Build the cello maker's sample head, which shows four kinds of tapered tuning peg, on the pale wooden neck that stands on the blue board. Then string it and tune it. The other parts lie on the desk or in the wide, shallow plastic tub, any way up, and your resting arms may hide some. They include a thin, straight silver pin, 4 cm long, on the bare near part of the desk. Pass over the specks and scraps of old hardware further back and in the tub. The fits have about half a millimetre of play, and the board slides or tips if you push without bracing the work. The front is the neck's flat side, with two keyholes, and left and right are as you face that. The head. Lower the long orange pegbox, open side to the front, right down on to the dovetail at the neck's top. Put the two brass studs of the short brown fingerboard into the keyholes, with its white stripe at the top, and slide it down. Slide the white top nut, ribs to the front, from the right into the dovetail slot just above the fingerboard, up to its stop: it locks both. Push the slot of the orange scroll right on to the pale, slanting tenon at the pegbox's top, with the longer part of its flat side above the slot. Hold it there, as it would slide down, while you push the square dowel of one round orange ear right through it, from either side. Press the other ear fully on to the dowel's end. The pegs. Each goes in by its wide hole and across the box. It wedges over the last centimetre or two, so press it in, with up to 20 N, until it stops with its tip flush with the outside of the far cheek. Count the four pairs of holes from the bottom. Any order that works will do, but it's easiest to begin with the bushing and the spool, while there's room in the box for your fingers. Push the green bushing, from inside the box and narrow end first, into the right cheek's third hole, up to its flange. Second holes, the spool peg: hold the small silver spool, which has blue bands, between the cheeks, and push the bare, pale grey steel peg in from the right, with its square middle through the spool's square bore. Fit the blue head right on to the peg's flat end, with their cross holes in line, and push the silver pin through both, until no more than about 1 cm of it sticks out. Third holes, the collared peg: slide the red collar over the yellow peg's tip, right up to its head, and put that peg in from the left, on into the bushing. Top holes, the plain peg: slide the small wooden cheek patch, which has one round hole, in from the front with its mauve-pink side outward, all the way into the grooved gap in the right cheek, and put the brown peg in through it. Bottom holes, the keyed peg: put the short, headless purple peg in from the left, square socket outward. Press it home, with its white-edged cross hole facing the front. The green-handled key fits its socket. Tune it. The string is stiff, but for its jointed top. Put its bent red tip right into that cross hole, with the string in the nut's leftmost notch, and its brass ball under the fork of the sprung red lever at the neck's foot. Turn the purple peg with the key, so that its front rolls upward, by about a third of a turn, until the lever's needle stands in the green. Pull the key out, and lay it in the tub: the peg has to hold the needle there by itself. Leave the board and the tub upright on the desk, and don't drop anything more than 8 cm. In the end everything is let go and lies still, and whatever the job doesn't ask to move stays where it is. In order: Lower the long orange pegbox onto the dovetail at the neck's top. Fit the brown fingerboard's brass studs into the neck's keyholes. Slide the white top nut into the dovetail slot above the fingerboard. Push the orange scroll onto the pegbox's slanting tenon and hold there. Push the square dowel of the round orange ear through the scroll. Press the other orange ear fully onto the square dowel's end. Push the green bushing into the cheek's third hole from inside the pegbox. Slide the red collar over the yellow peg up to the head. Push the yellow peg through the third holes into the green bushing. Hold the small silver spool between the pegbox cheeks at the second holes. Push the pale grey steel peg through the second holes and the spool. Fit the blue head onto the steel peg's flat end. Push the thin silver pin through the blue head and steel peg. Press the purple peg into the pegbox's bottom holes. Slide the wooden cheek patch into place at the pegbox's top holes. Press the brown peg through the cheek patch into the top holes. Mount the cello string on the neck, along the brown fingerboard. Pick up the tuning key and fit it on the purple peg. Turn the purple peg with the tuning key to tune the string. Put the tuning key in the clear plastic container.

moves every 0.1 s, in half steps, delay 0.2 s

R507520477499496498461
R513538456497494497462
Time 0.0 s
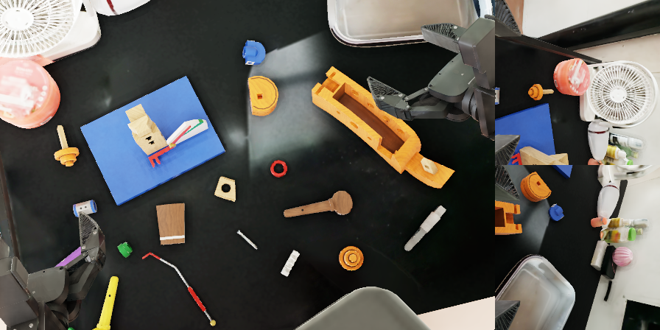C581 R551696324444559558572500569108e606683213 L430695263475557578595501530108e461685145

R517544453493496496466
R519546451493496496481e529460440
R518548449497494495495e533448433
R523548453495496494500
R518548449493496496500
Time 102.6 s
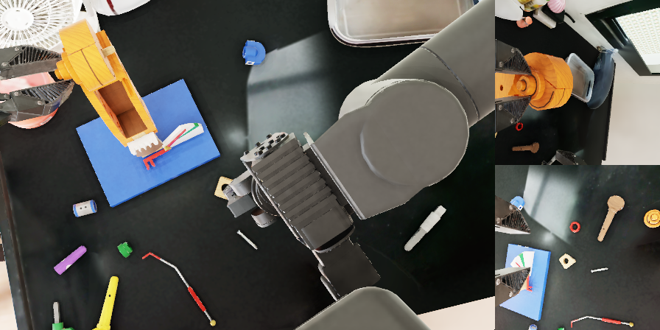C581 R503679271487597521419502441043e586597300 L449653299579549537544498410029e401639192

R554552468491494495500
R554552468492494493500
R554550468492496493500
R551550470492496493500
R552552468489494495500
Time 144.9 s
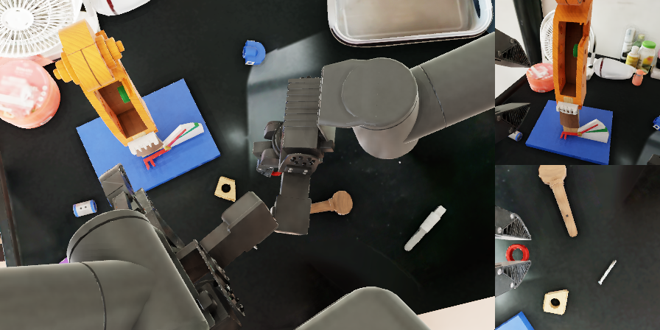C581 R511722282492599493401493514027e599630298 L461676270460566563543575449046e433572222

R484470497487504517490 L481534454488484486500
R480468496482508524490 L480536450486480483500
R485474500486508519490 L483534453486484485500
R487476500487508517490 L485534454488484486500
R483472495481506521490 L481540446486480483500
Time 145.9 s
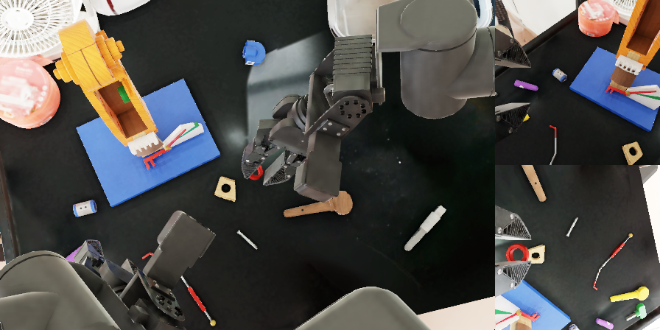C581 R502707279457585469411466529027e613629290 L453694247467588533575546453046e415581210

R487478496481508521490 L483540445484482483500
R492484500486508519490 L484534451486484485500e462542453
R494486498486506519490 L481534454488482486500e463544449
R491482495481506521490 L482540449486480483500
R494488500485506516490 L482534455487482488500
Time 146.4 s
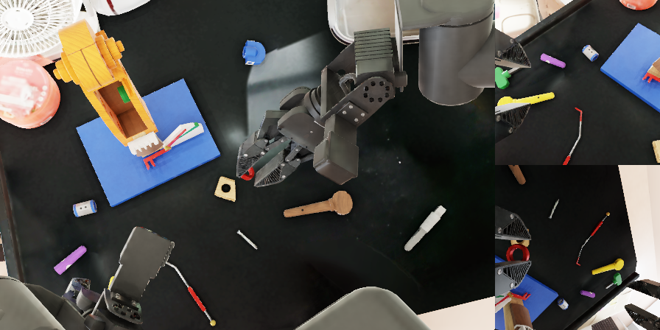C581 R499702278442571460420456540027e617630288 L449702234475595518587530460046e406589199

R494488500485508516490 L482534455487482488500
R491482495481508521490 L480538448484480483500
R495490496485506516490 L483534453486484485500e480542442
R494492498485506514490 L483530461489484488500e485542445
R491486495484504518490 L485530460490484486500
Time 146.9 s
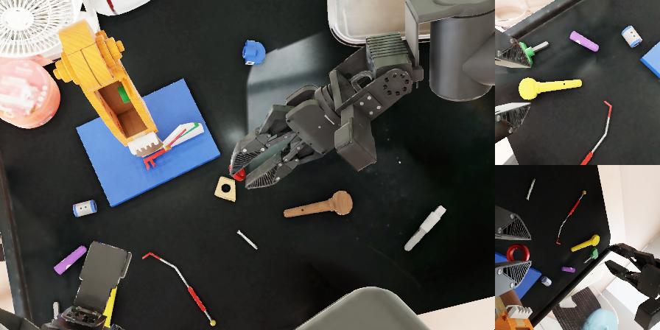C581 R496697277427551455432449552027e618633286 L444712221488599502595512473046e400598184

R493492496485504516490 L485530460489484488500
R495496496489504509490 L488522471492488491500
R494488494485506516490 L493510488495494496500
R489480495478508525490e490540493 L497502497
R495494494485504516490e492534493
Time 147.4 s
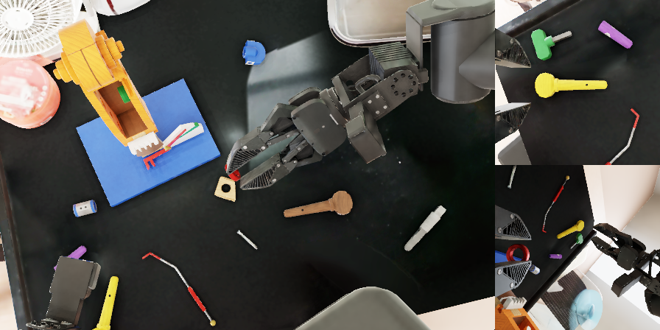C581 R494694277420536453441447561027e617636286 L442717214497600495598502482046e398605175

R493494496487504515490
R490486497486506519490
R491490495484506518490
R495496496489502509490
R495494496491502510490
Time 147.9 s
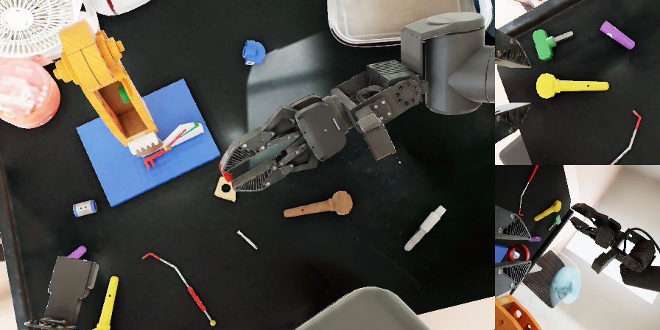C581 R492690276413515453453447571027e614643285 L442717214497600494598502482046e398605175

R494488498487504515490
R493490496485504516490
R495492496488504513490
R497496497494502506490
hold
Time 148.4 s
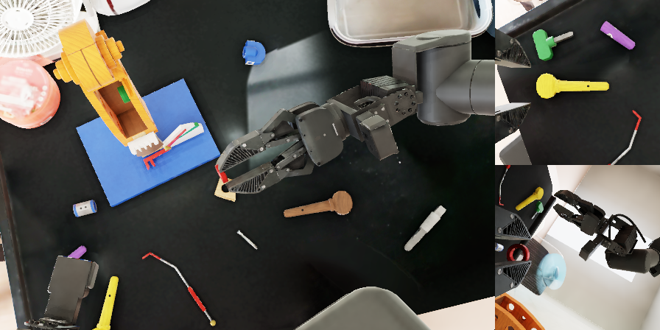C581 R491688275410498456462451578027e611649285 L442717214497600494598502482046e398605175

hold
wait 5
L500524506502500499500
L502544513
L505536506
L504530501
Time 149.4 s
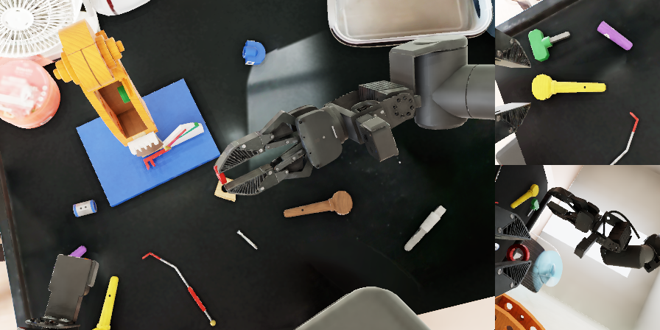C581 R491688275410497456463451579027e610650284 L441720215497600495598502483046e398606176

L503530503501502498500
L502524501
L500520500
L500518500
L501518498
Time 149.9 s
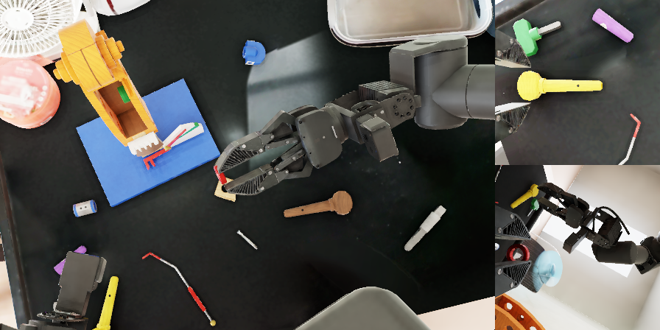C581 R491688275410497456463451579027e610650284 L442728216498600495598501482046e398609182

L502510499
L500508500
L500512500
L500516500
L502514499
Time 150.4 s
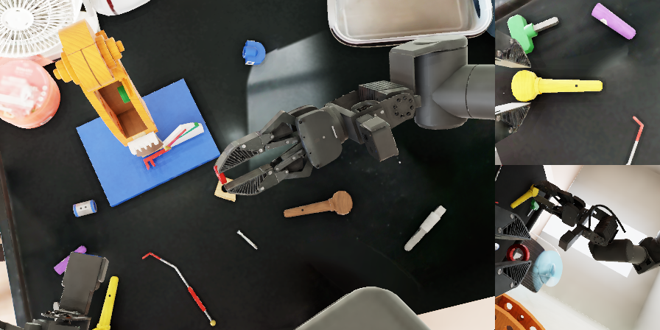C581 R491688275410497456463451579027e610650284 L442731216498600495598501482046e397610183

L500506500500500500460e499512498
L500502500500500500460e500508494
L500500500500500500462
L501500498500500500462
L501500498500500500462
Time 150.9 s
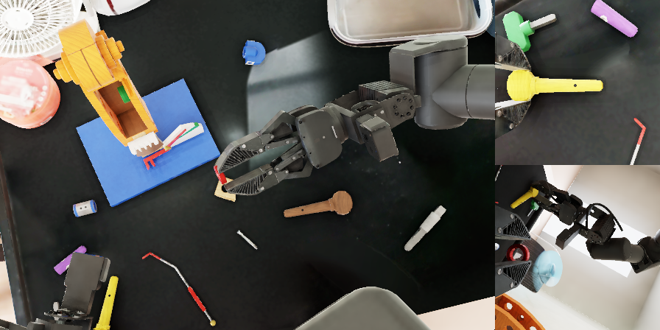C581 R491688275410497456463451579027e610650284 L442733216498600495598501482039e397612183

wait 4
R494500477488500492490 L500478500
R489498453475500486490 L500456500
R491496433469498484490 L505448516502510501490
R493498435469498484490 L512450529503518503490
R498500460482498490490 L517448539505524506490
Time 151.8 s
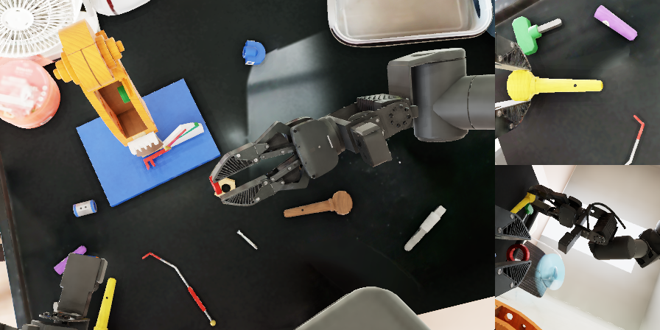C581 R488687268410498457460466585027e612649284 L442727216498600495598501480039e398609183

R501500482495498496490 L521450542506528506490e510470543
L523452547508534507490e514470550
L527452548506536506490
L529452549506536508490
L528452552508536509490
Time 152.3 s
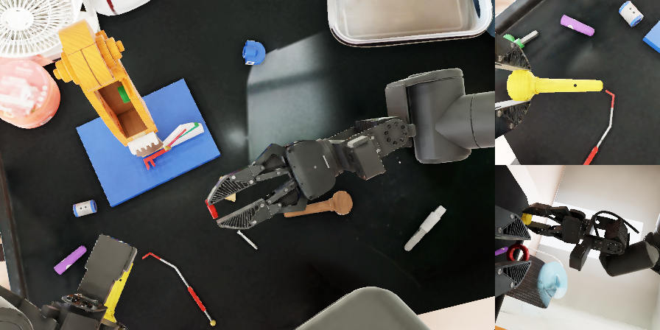C581 R488687263410498457458474587027e614648283 L448715225492600500590508456039e401600193

L528452551506536508490
L528452551506536508490
L528452552508536509490e533468543
L527452554508536509490e532472539
L527456548506532506490
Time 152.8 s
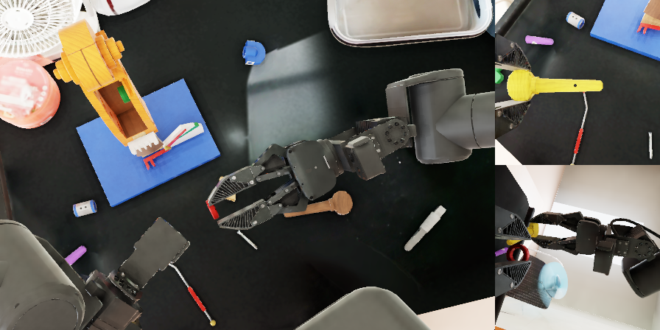C581 R488687263410498456458474587027e614648283 L454704236486599508573516433039e408591207

L523462542506528506490
L516468536505522506490
L510480522503512503490
L507484519504510501490
L507484517501512502490
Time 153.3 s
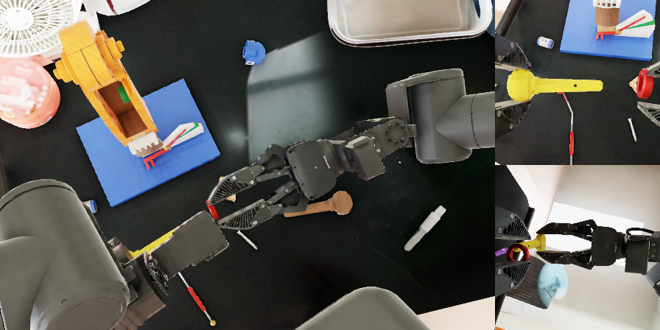C581 R488687263410499456458474587027e614648283 L459696246484597515554522419039e415585214

L510484516501512502490
L508486515503508503490
L507488512504506501490
L505488512502506501490
L505490512501508502490
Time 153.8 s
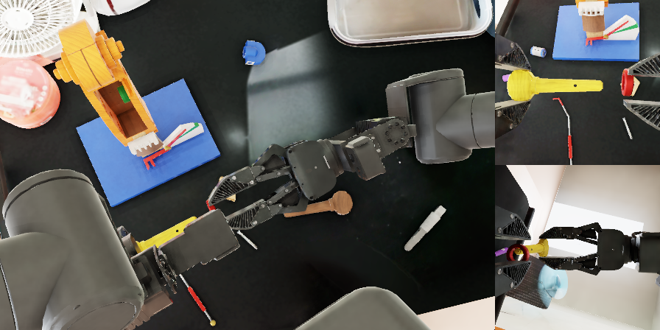C581 R488687263410499456458474587027e614648283 L461692249484597519546524415039e417583216

L505490512501508502490
L505490510
L502494507
L501496504
hold
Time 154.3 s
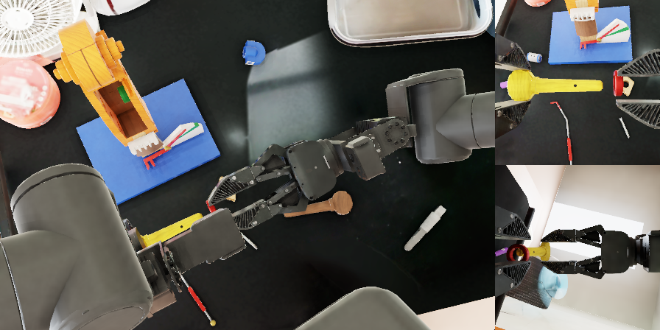C581 R488687263410499456458474587027e614648283 L462691251484597520542525413039e418583216

hold
R497500497
R494498494
R490496491
R492496491
R495498494
R496498499
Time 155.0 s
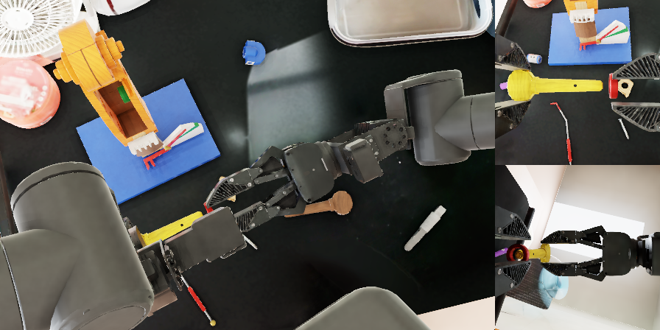C581 R487687262410499456458474587027e614648283 L462690251483597520542525413039e418582216

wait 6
R496500499
R492498498
R491498495
R489496495
R489496495
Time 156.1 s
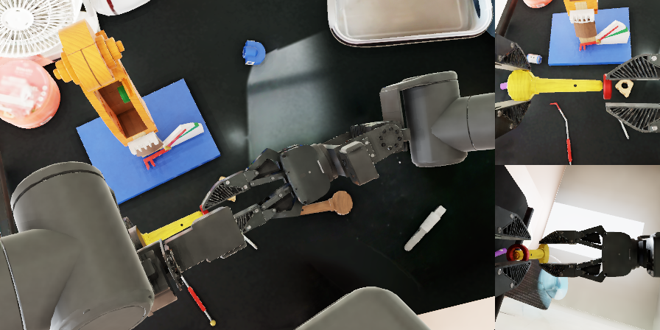C581 R486687262410499457458474587027e613649283 L462690251483597520542525413039e418582216

R487496494
R486496491 L504500501
R484494491 L508500502
R488490492 L510500503
R492488491 L511500505
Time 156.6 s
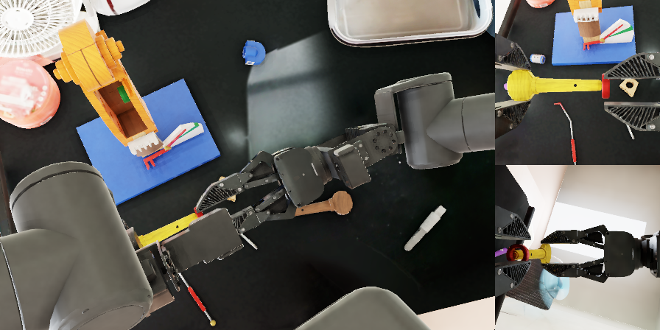C581 R484688261410500457458474587027e612649284 L461690250482596519541525412039e418582216

R494488492 L513500506
R494488492 L513500506
R494486492 L513500506
R496486493 L513500506
R496488493 L513500506
R496488493 L513500506
R496486493 L513500506
R496486493 L513500506
R496488493 L513500506
R496488493 L513500506
R496488493 L513500506
R503488497 L513500506
R510488501 L513500506
R514490502 L513500506
R510492501 L509500505
R508500502496498507490 L506500502
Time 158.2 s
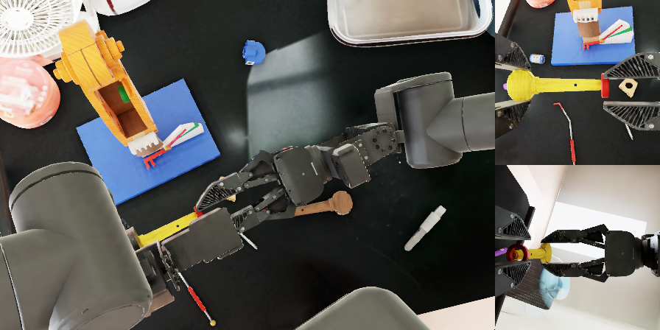C581 R484687261410499457458474587027e612650284 L461690251483597520542525413039e418582216

R507506504495496511490
R503512503495496509490
R501512504496496507490
R501512504493496508490
R499510502496498505490
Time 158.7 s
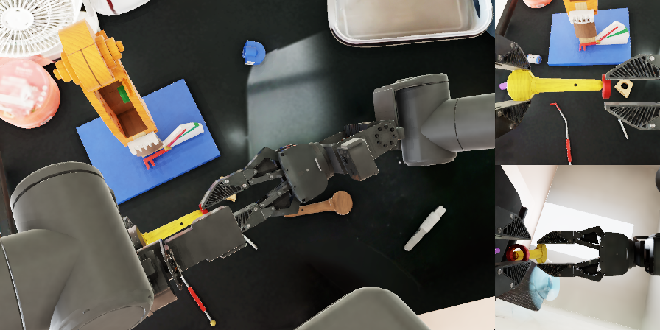C581 R486688262412491454457474587027e609653283 L462690251484597520542525413039e418582216

R500508500
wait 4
R496502499
R490502497
R483500493
R480500490
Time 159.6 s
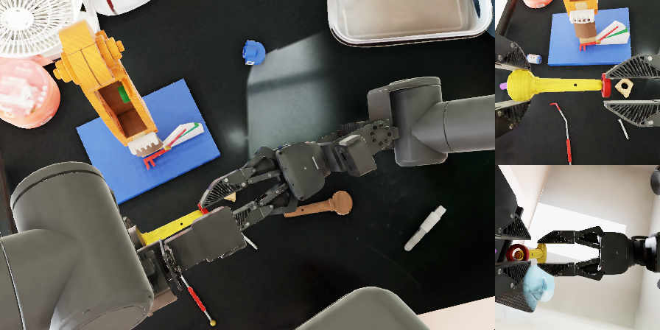C581 R485689262412488453457474587027e606656283 L462690251483597520542525413039e418582216

R482498490
R486496491
R488496492
R488496492
R488496492
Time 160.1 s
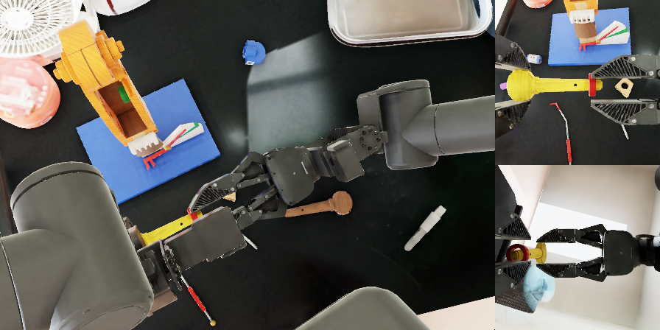C581 R481689261412489454457475587027e604657283 L462690251483597520542525413039e418582216

R486496491
R490496493
R495496496
hold
hold
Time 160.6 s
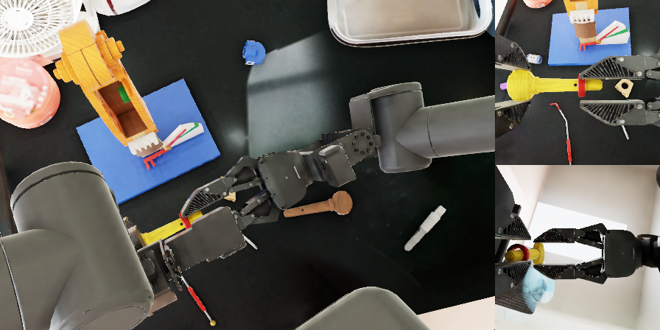C581 R479689259412488454457475587027e603658284 L462690251483597520542525413039e418582216

hold
R488496492
R479496487
R474494484
R473496485
R484496491
R488496492
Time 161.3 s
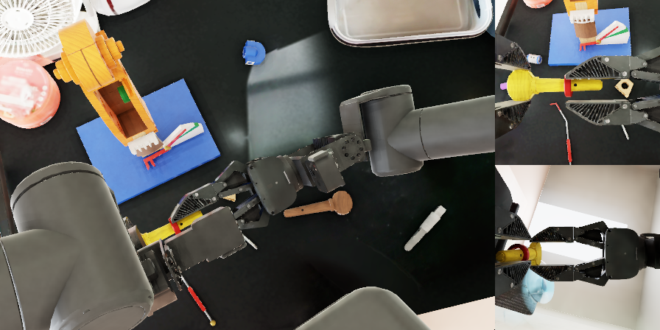C581 R474688257412489454457475587027e601659284 L462690251483597520542525413039e418582216

R486498491
R483496488
R490498493
R493498496
R491498495
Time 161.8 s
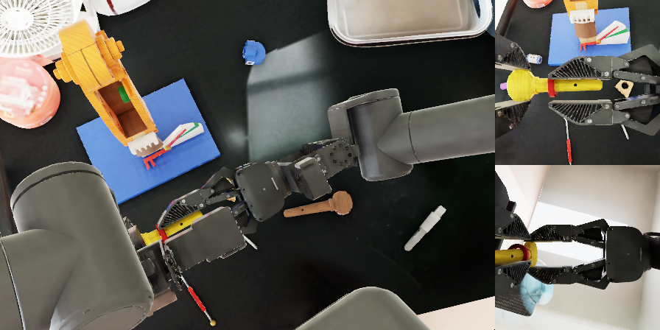C581 R471688255412488453457475587027e599660284 L462690251483597520542525413039e418582216

R487498494
R488498492
R489498495
R495498496e498510493
Re500508494
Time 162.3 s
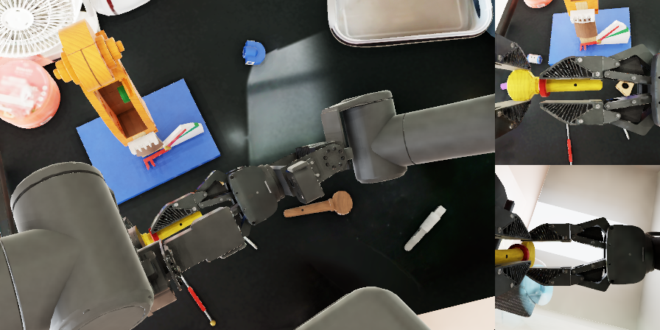C581 R469687254412488453457474587027e597661284 L462690251483597520542525413039e418582216

hold
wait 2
R496500499
R492500498
R492500498
R496500499
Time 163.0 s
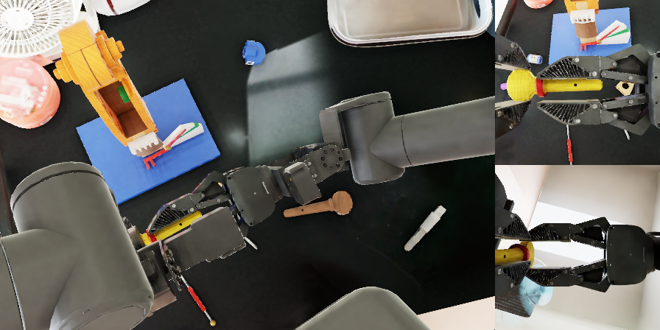C581 R468687254412489453457474587027e597662284 L462690251483597520542525413039e418582216

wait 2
R498500499499500502514
R498500499499500502510
R498500499499500502508
L496500499
L496500499
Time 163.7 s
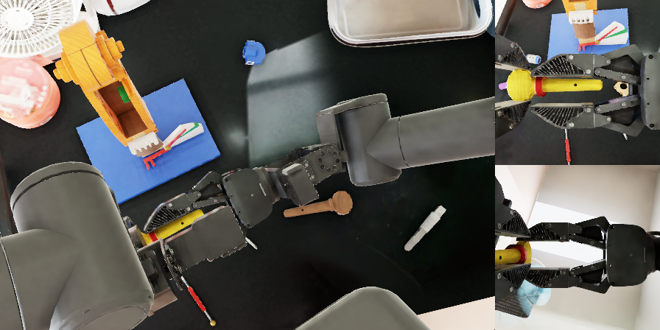C581 R467687253412487453457474587035e596662284 L463690252484597520542525413039e418582216

hold
hold
R520502510
R540506521
R551512532
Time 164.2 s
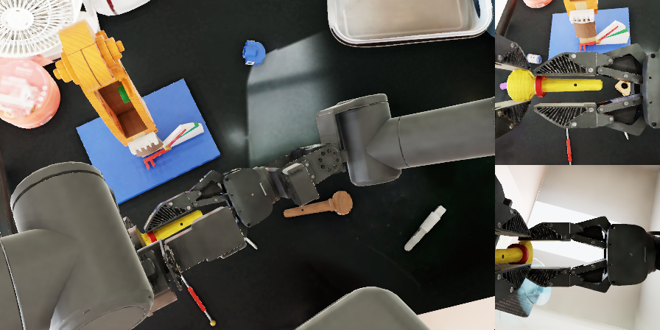C581 R468687253413487453457474586035e597662283 L462690251484597520542525413039e418582216

R551514530
R548512527
R541510523
R532508520499502496500
R519506512
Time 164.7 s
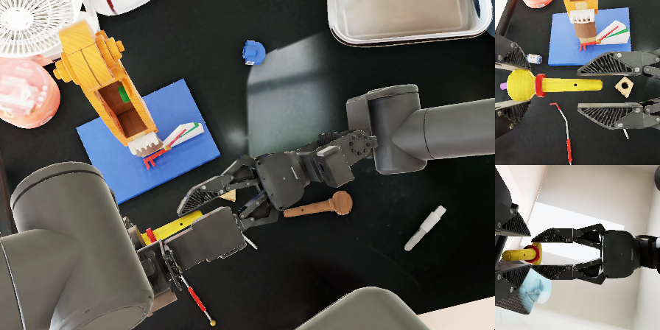C581 R479688259413487453457474587035e603660283 L462690251483597520542525413039e418582216

R517504507e513500491
R517502507e511504491
R515502511
R514502510
R514502510
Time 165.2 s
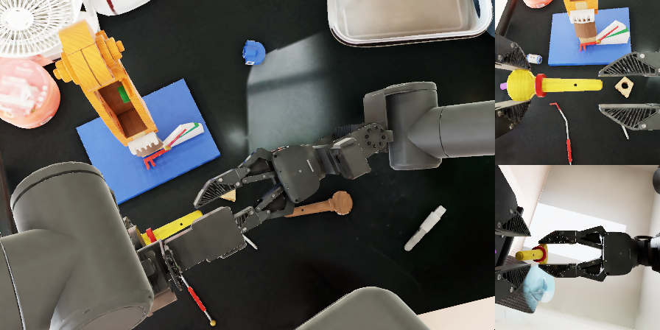C581 R484690262412488453457475587035e606658281 L462690251483597520542525413039e418582216

R514504509
R514504509
R510504507
R506502506
R503502503
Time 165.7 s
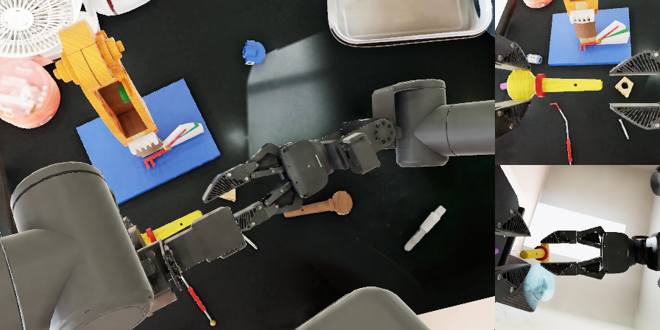C581 R487690264412488454458475587035e608658281 L462690251483597520542525413039e418582216

hold
hold
hold
R492492527493500502470 L478494516508502502490
R481482555484498505470 L458486533515502505490
R474478563481498507477 L453484536517502505490
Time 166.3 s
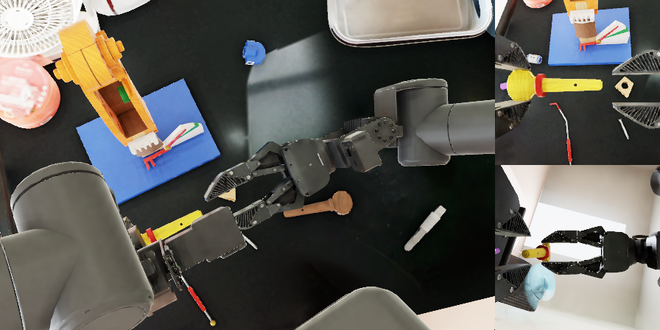C581 R487690266412487454458477588028e606658281 L460690253483596522541528413039e417583215

R473478561481500507494 L453484536517502505490
R472478563481500507500 L453482536517502505490
R473478561482500505500 L454484534518502503490
R471478562482500505500 L453484536518502503490
R472476563481498507500e468522496 L452484535517500505490e479508460
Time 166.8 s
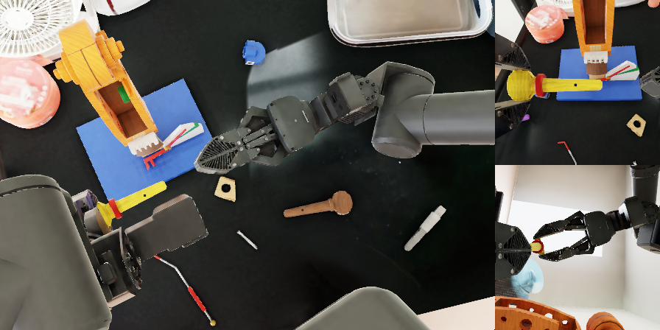C581 R482685281413475457458490590001e599662283 L449686262479591536538542417039e411586207

R471476562483498507500e466522494 L453484536517500505490e484502462
R474476565481502507500 L454484534517502505490
R474476565479502506500 L452482535517502505490
R472476563481500507500 L452484533518502503490
R474478538488500505500 L455486532518500503490
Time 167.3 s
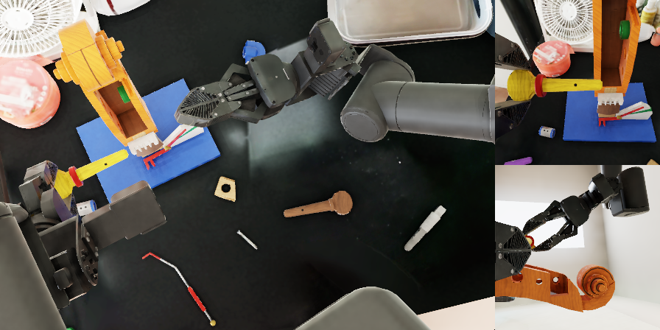C581 R476679297415463462458504591001e591665283 L437682273475582551534557425039e406589198

R476482516 L463490524513500504490
R482488505 L471492520510502503490
R484488504498498501500 L476492518508502502490
R487492502 L479494513508500502490
R489494501 L489494509506500500490
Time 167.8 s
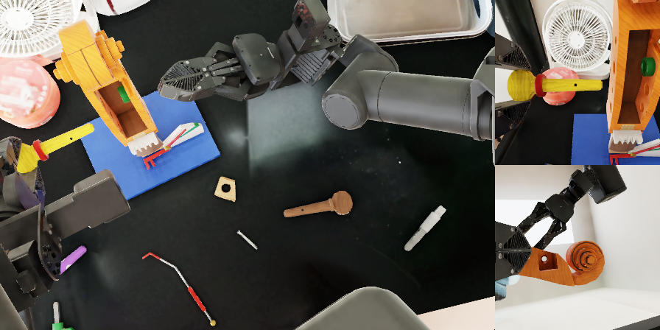C581 R471675304416458465458509590001e585666284 L426678280473574561530567432039e402593190

R488492498 L497496510e504490499
R487492496 L503496509502500501490e505488510
R485490493 L503494511
R486490491 L503496511504500501490
R486490491 L503496511
